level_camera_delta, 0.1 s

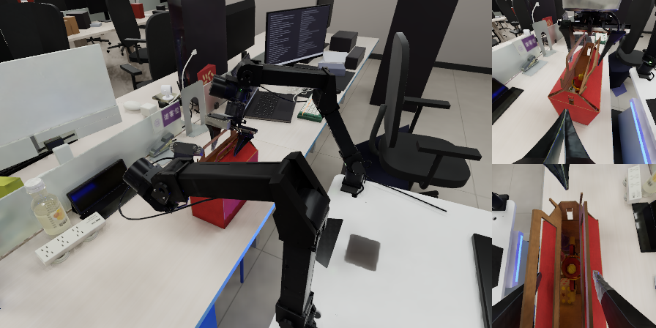R -64 475 727, -26 82 -51, -88 1 47, 75. L -134 473 588, 17 42 89, 98 1 -20, 0. Camera 688, 0 59 81, 100 0 0

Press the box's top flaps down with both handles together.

R499518498500500501501 L500500500500500500500
